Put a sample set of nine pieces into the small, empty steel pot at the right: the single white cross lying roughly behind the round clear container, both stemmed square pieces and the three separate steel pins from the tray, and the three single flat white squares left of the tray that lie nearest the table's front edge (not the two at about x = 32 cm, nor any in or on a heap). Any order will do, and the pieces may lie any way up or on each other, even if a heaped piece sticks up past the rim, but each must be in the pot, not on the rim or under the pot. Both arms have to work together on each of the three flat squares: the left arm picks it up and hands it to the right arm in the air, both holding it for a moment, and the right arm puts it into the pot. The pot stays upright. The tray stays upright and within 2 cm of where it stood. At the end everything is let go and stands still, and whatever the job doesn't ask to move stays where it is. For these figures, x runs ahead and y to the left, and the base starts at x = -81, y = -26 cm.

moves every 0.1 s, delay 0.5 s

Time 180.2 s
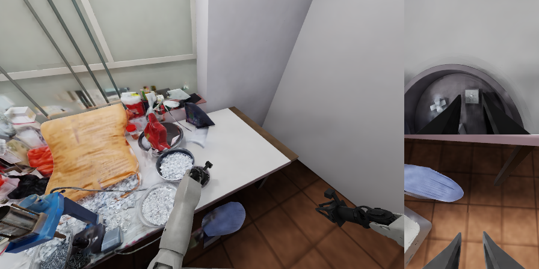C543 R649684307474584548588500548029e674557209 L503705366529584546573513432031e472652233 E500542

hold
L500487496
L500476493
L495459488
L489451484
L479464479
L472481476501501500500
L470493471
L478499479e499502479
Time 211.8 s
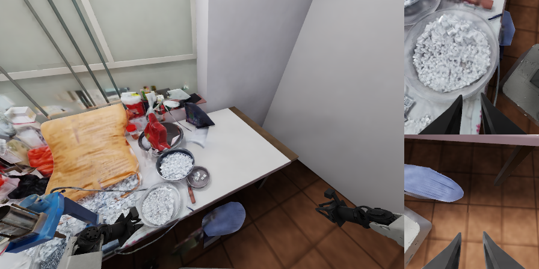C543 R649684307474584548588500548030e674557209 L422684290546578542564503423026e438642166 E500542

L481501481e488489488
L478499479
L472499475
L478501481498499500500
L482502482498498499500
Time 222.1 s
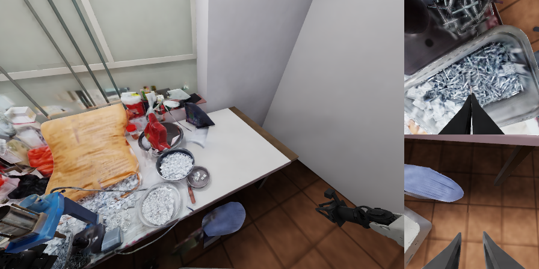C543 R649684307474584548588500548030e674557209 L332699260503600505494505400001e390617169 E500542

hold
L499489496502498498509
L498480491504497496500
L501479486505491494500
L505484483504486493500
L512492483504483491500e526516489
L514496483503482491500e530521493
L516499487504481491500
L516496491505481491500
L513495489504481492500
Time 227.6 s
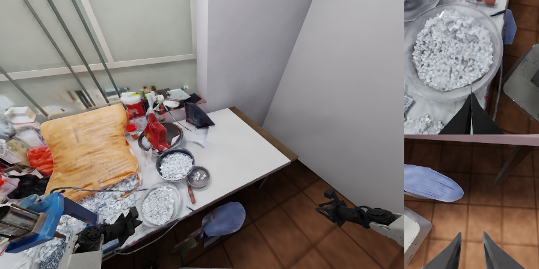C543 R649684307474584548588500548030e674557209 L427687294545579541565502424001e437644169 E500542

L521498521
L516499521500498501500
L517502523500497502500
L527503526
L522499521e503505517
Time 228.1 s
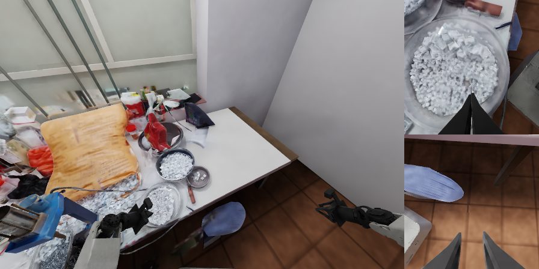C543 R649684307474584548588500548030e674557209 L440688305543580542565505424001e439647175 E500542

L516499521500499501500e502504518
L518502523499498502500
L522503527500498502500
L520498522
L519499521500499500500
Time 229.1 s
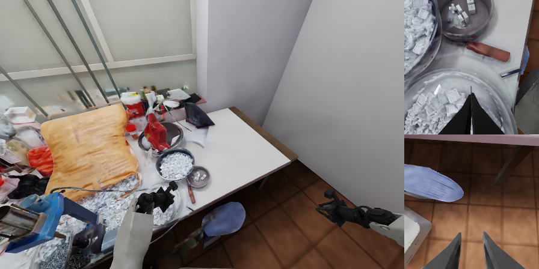C543 R649684307474584548588500548030e674557209 L460689325539581544568507427001e448653193 E500542

L525504527
L524499521e522501521
L519497522501499501500e523500520
L521500524
L527503527499498501500
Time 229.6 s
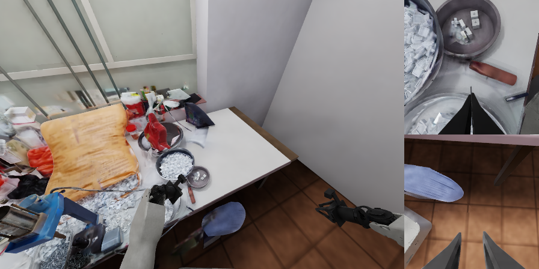C543 R649684307474584548588500548030e674557209 L469691335534583545570510429001e454654202 E500542

L522499520
L520497521
L522500523500499501500
L525504527500498502500
L521499521
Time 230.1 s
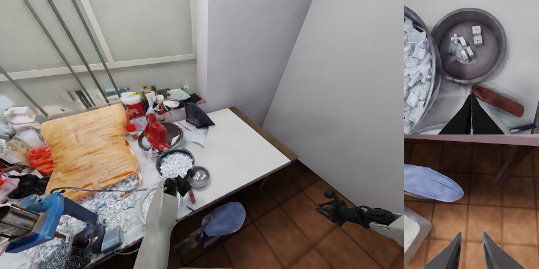C543 R649684307474584548588500548030e674557209 L481692346533583545570510430001e463655212 E500542

L521499518
L516503517499499501500
L514506516
L513502515
L514500513
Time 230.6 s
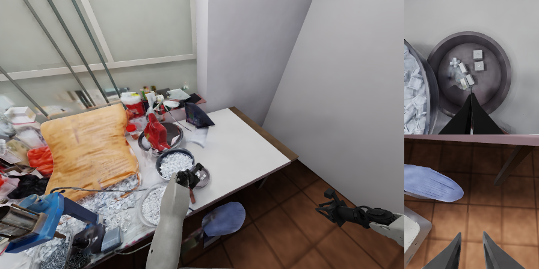C543 R649684307474584548588500548030e674557209 L493692356531583546571512431001e470654222 E500542

L509499508500499501500
L504504504
L503506503e495499503
L503508503e494499504
L503508502
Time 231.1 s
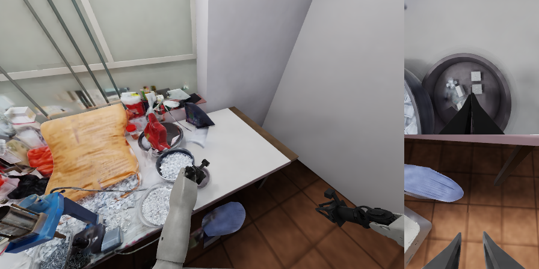C543 R649684307474584548588500548030e674557209 L499693363530584546572512431001e475653228 E500542

L499506504
L499505504
L499504503
L500501502
hold
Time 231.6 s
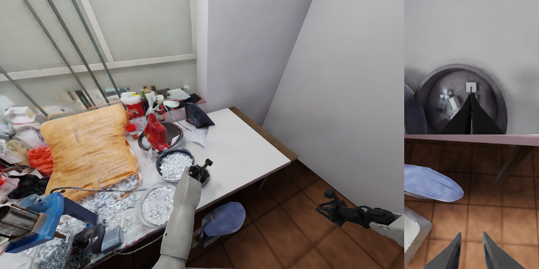C543 R649684307474584548588500548030e674557209 L503696364529584546572512431001e476652230 E500542

hold
hold
hold
hold
hold
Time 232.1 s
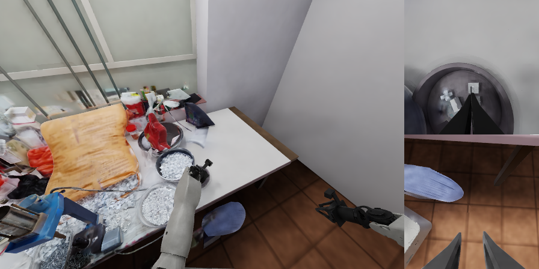C543 R649684307474584548588500548030e674557209 L502698365528584546572513432001e476652231 E500542

hold
L499502500
L499505500
L500507501
L501507501501500499500
L501506500
L501506499e492500499
L501506499e489501500
L498506498
L496505499
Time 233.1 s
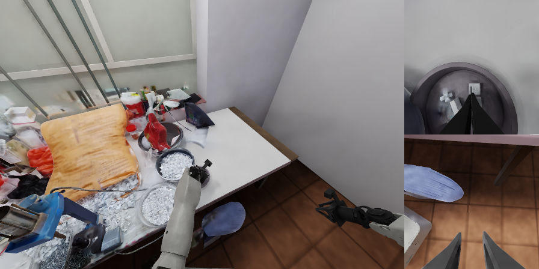C543 R649684307474584548588500548030e674557209 L502700365528584546572513432001e476652231 E500542

L497503500
L498502500
L498501500
hold
hold
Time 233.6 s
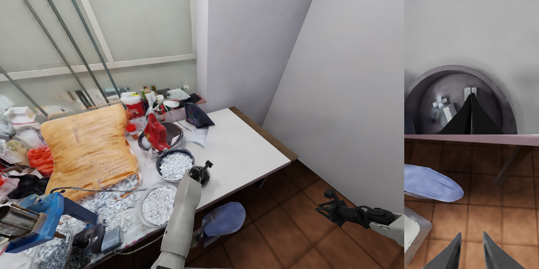C543 R649684307474584548588500548030e674557209 L503703365530583547572513432001e475652231 E500542

hold
L499499500500500501531
L499499500500500501531
L499499500500500500520
L500499500500500500505
hold
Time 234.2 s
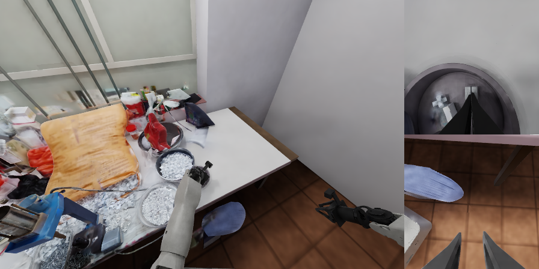C543 R649684307474584548588500548030e674557209 L503703365529584546572512432001e475652231 E500542

hold
hold
hold
hold
L499487497
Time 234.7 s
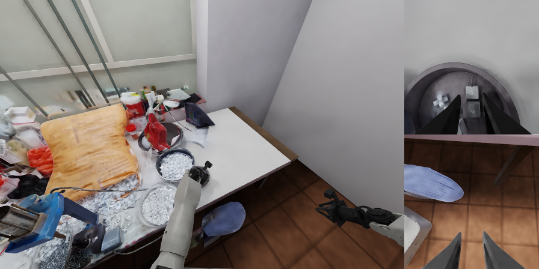C543 R649684307474584548588500548030e674557209 L503704365529584547572513432031e474652231 E500542

L499476494
L494460488
L492452482
L482465477501501500500
L474483474
L471495471499501499500
L480500479e497501480
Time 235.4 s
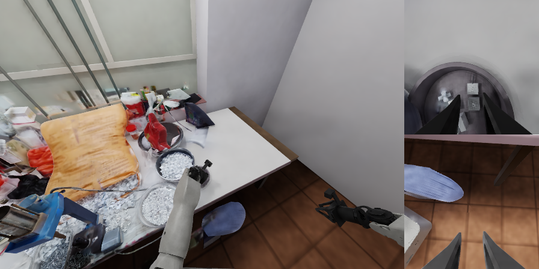C543 R649684307474584548588500548030e674557209 L502695364529584546573512432031e472653229 E500542

L481500481e501501480
L482497479500501499500
L480496472500502497500
L481502478e498500479
L475504479e499499479
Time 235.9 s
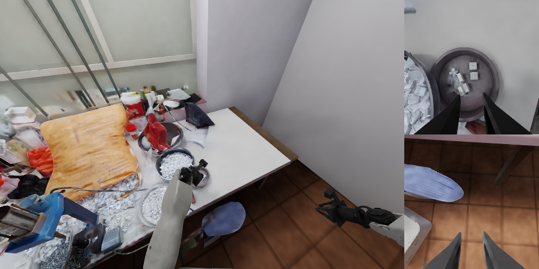C543 R649684307474584548588500548030e674557209 L491685352531584546571512431031e463654220 E500542

L479501477500501499500
L480498473500503497500
L483501479
L476503480e496498481
L477500477500501499500e498497479
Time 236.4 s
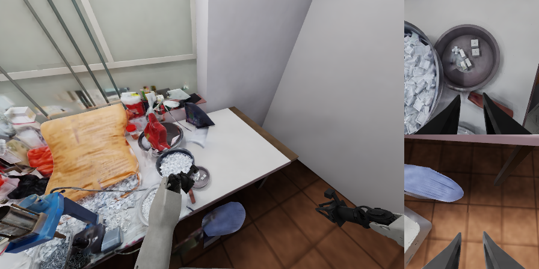C543 R649684307474584548588500548030e674557209 L479685344531583546572511431031e460655210 E500542

L477498473
L483502478
L482502478499502499500
L478499477
L471497474500501499500
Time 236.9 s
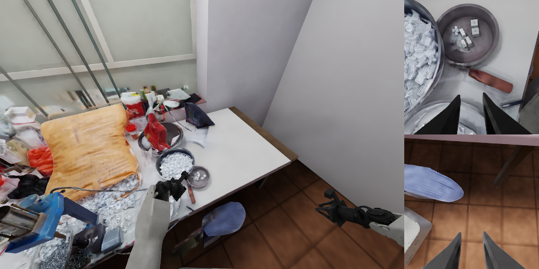C543 R649684307474584548588500548030e674557209 L470684334535582545570510429031e456655201 E500542

L479501480
L483502479499502499500
L480500477
L473498473500501498500
L477501479
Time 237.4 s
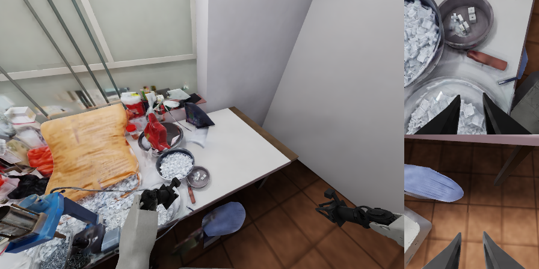C543 R649684307474584548588500548030e674557209 L459684324537581545569508428031e453653192 E500542

L483502479499502499500
L482499477
L474498473500502499500
L477502479
L482502479499501499500
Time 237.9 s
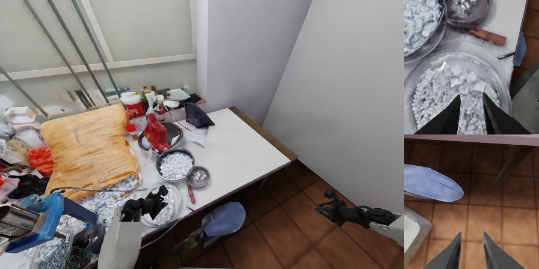C543 R649684307474584548588500548030e674557209 L446685313539581544569506428031e448651183 E500542

L481500477500501498500
L473499473500501498500
L480502478
L484501480499502499500
L480500478
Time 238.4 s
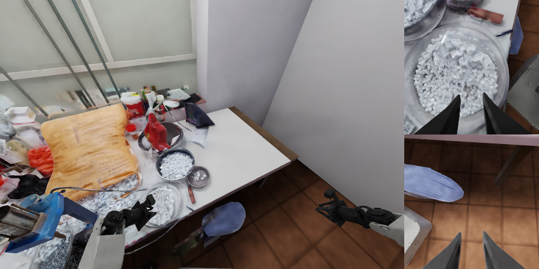C543 R649684307474584548588500548030e674557209 L438684304542580543566505425031e443648175 E500542

L473500473499501498500
L478503478e488490485
L482503479e488489486
L479500477500502499500
L473500473
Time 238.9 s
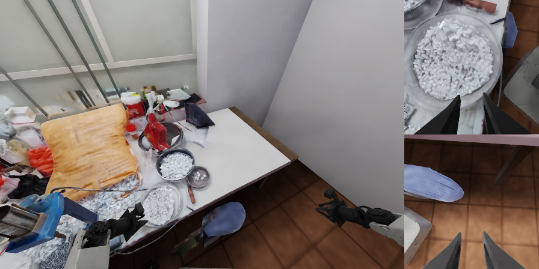C543 R649684307474584548588500548030e674557209 L428683295546578543565504424031e440644169 E500542

L479502479499501500500
L482502479
L479500478499501498500
L471500473
L479502479
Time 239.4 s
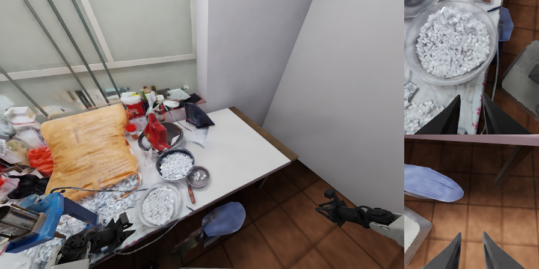C543 R649684307474584548588500548030e674557209 L415683284547578542564503423031e436640163 E500542

L482502480498499499500
L479501478499498499500e493489488
L471500475499496500500e493488487
L477501479498497501500
L481502481498497500500
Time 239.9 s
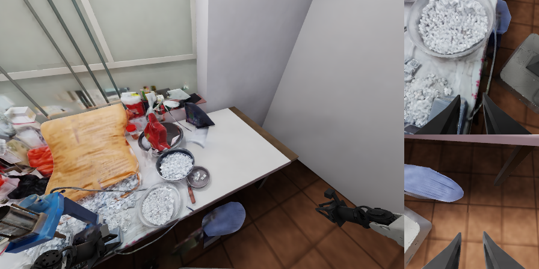C543 R649684307474584548588500548030e674557209 L403684274547578541564501423031e432636157 E500542

L478501480499495500500
L471500476498493500500
L478501480498494501500
L482502481498494500500
L479502479498493500500e508500497
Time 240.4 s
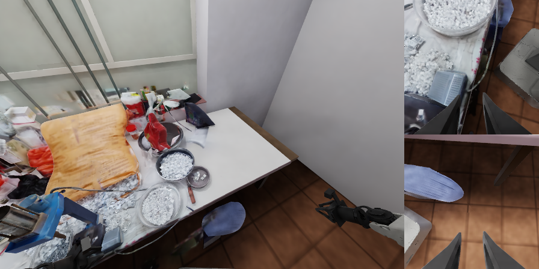C543 R649684307474584548588500548030e674557209 L393684265546578542567500426031e430632152 E500542

L471501475498492501500e508500498
L479502482499494501500
L483502484499494500500
L478501480498493500500
L470501475498491501500
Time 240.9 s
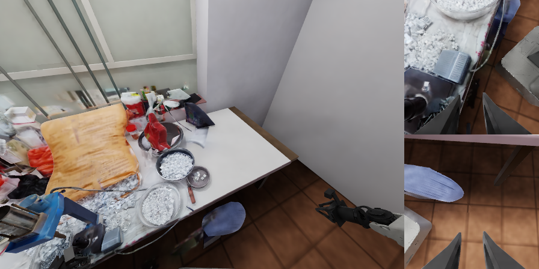C543 R649684307474584548588500548030e674557209 L381683257541580545574500433031e430631150 E500542

L478501480498494501500e503501501
L481502484497493500500e502502503
L475503485496490500500
L469503484496488500500
L466504487493486501500
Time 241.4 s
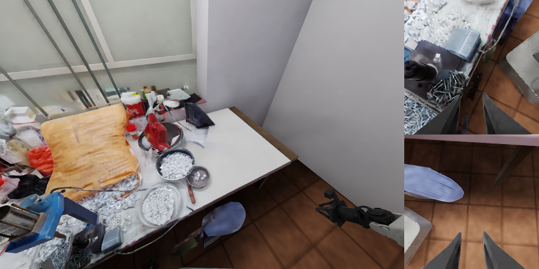C543 R649684307474584548588500548030e674557209 L367683248532582548582500443031e431631150 E500542

L465504494490484501500
L469505505489484500500
L473505513489484500500
L479505518488485500500
L482505521488486499500
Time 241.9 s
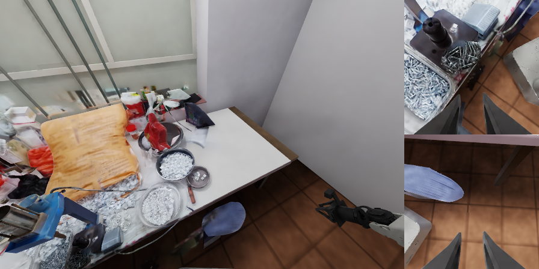C543 R649684307474584548588500548030e674557209 L354685239524585546591497459031e429631151 E500542

L482506522488486499500
L481506523488485499500
L488502516493491500500
L492503514494494500500
L494508510493494500500e495506519
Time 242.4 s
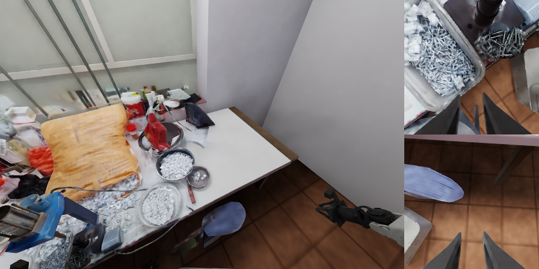C543 R649684307474584548588500548030e674557209 L342689244513594532599491488031e421632158 E500542

L494511509493493500500e496508522
L496505513497495500500
L500505509497498500500
L499505504497499501500
L500507502e507508511
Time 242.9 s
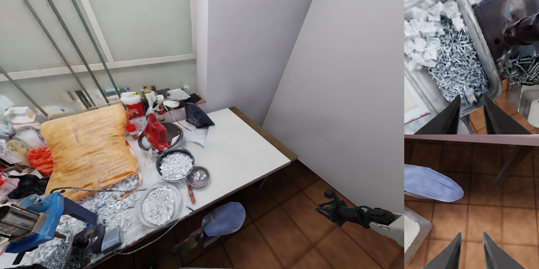C543 R649684307474584548588500548030e674557209 L336693250508598518599491507031e413633167 E500542

L501507503498499501500e509510513
L505508506
L504508504499498500500
L502506500
L502504499
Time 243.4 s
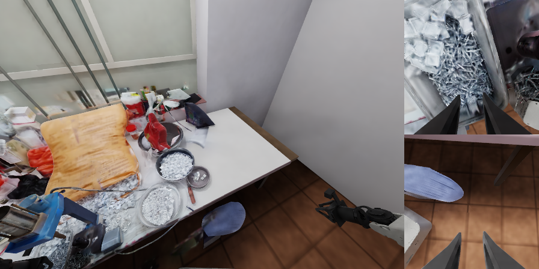C543 R649684307474584548588500548030e674557209 L335696254506599513599493512031e412636173 E500542

L502501499e505504506
L501501498e505503505
L503501501
hold
L499499498
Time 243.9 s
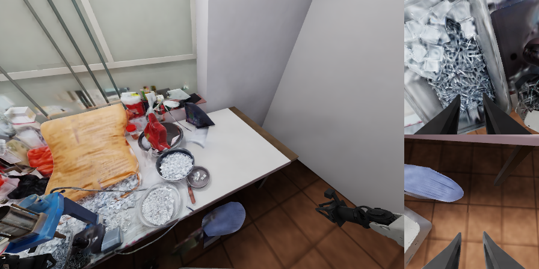C543 R649684307474584548588500548030e674557209 L336698256505599512599494514031e414638177 E500542

L499499498
hold
hold
hold
L500503500498500501500
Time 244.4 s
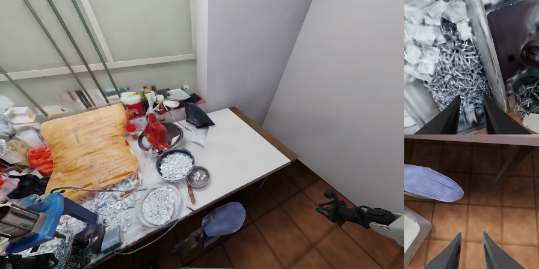C543 R649684307474584548588500548030e674557209 L337699257505599512599493514031e415639178 E500542

L501507500496500502500
L500505500
L502506501e508506511
L500505501498500501500e510509514
L502506504498500501500
L506508504498500501500
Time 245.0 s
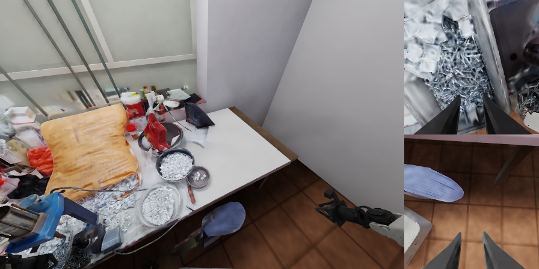C543 R649684307474584548588500548030e674557209 L336700255503600509599495514031e416640179 E500542

L504508501498500501500
L502507500497500501500e511507512
L501504500e510507512
L504502505
L503500504
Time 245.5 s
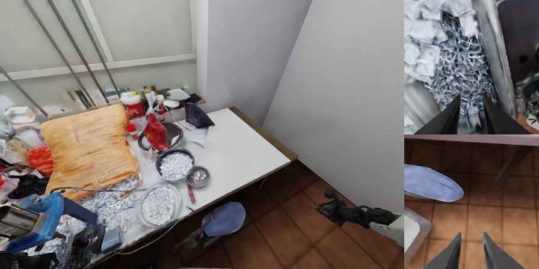C543 R649684307474584548588500548030e674557209 L337702257501600506599498513031e418642183 E500542

hold
hold
hold
L500499500501500501500
L499500501
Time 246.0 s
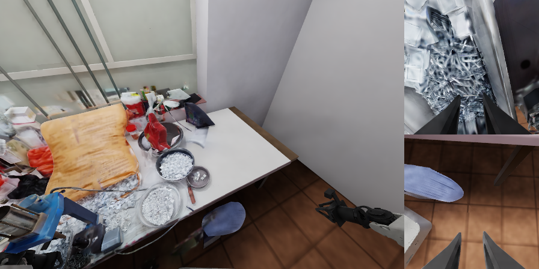C543 R649684307474584548588500548030e674557209 L337705256500600503599500514031e421644185 E500542

hold
L501501501e513507513
Le515509516
L503502504
L506503506
L502502501
Le509505511
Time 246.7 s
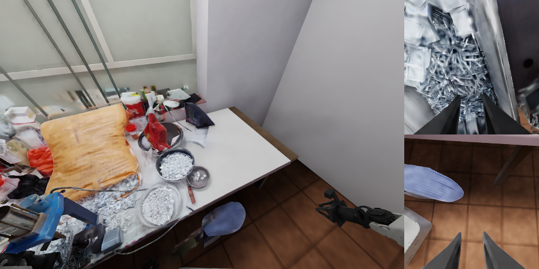C543 R649684307474584548588500548030e674557209 L336705255499600503599501513031e422645186 E500542

L501502500e511506514
L502503504
L503502505
L502502502
L501502501e509504511
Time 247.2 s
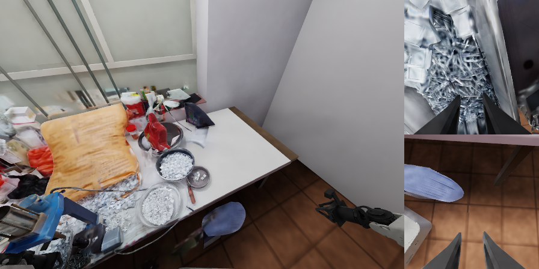C543 R649684307474584548588500548030e674557209 L336705255499600503599501513031e425647190 E500542

L502502500e510504513
L504504502
L503503502
L500500500
hold
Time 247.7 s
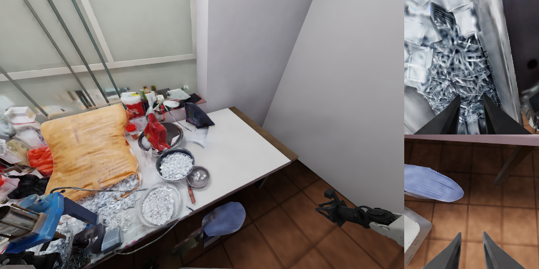C543 R649684307474584548588500548030e674557209 L336706256499600503599501513031e427648194 E500542

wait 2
L501498500
L500495500
L501495502
L501495504e506502510
L503497506e508503513
L504499510502500500500
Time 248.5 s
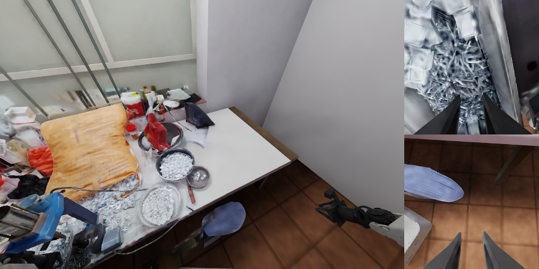C543 R649684307474584548588500548030e674557209 L336706256499600504599500514031e429649197 E500542

L503498507
L501498503
L500498501
L500498500
L500498500
